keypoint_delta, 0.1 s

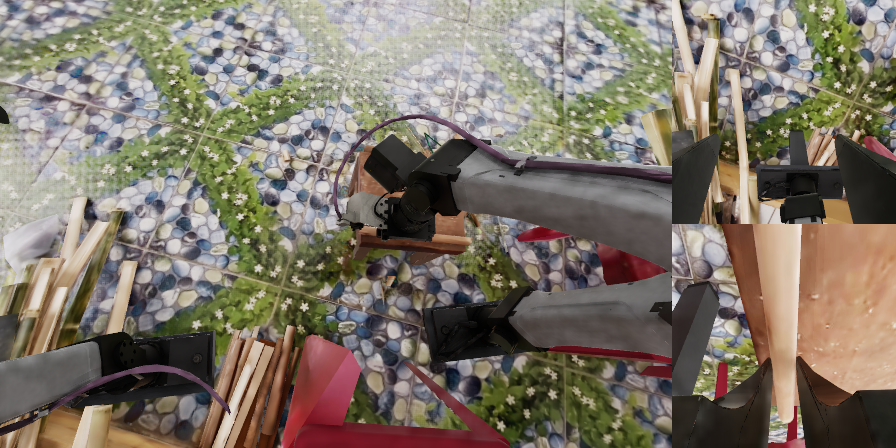R 187 536 153, 1 100 -2, 9 1 100, 17. L -374 240 188, -6 88 47, 99 1 10, 87. Camera 811, 5 95 31, 100 -5 0

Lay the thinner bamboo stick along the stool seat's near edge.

R500497501501501508499500499 L500500500
